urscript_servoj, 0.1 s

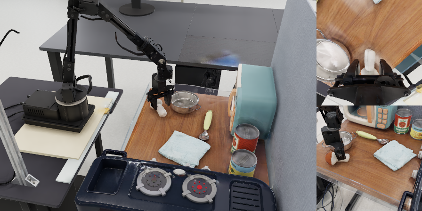R joints 21 13 32 1 44 -113, 258 101 44, 0 1 -100, -74 -67 0, 44. Camera 436 -698 640, -18 78 -60, 97 23 0
servoj([0.3634, 0.2237, 0.5620, 0.0218, 0.7755, -1.9668])
rq_move(56)

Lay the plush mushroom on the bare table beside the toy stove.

servoj([0.3605, 0.2931, 0.5708, 0.0316, 0.7150, -1.9899])
rq_move(62)
